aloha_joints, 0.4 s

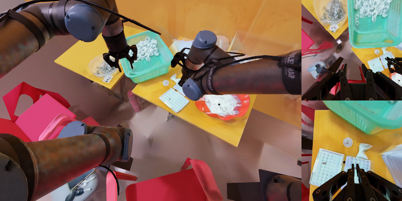R joints -34 -115 -112 -31 94 -14, 435 50 28, 9 23 -97, 94 -34 0, 11. L joints -82 -68 -122 -82 90 -23, 337 299 220, -1 0 -100, 51 -86 -1, 51. Camera -60 26 657, 48 23 -85, 25 -96 -12
[-1.434, -1.188, -2.124, -1.432, 1.579, -0.404, 0.58, -0.596, -2.005, -1.949, -0.545, 1.637, -0.241, 0.12]

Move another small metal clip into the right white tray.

[-1.434, -1.188, -2.124, -1.432, 1.579, -0.404, 0.57, -0.596, -2.012, -1.952, -0.539, 1.638, -0.242, 0.29]
